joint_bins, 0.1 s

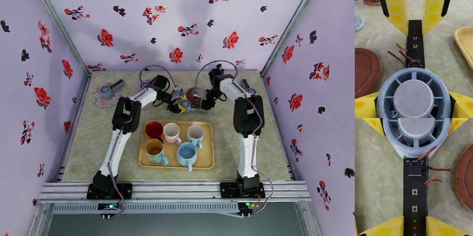R joints 12 128 103 -56 -22 -67, 443 -147 61, 6 40 -92, 99 -16 0, 19. L joints -23 150 118 -29 62 59, 460 -49 44, -14 -90 -41, -99 15 0, 59. Camera -168 2 960, 51 -1 -86, -1 -100 1

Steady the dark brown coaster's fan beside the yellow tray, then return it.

128 129 128 127 128 128 83 128 128 128 128 128 128 52
